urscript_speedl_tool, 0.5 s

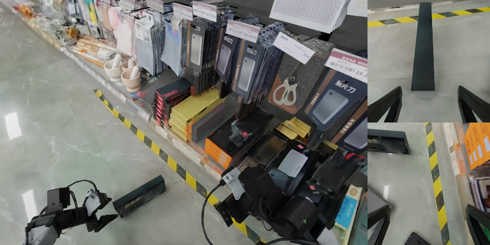R 128 616 248, -39 78 49, 79 0 62, 98. L -296 765 269, 68 59 44, 55 -1 -84, 72. Camera 886, -2 73 68, 100 2 0

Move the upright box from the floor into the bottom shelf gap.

speedl(in_tool([0.002, -0.002, 0.001, 0.01, -0.01, 0.00]), a=5) # right
rq_move(0) # right
speedl(in_tool([-0.017, -0.006, 0.043, 0.00, 0.00, 0.00]), a=5) # left
rq_move(83) # left
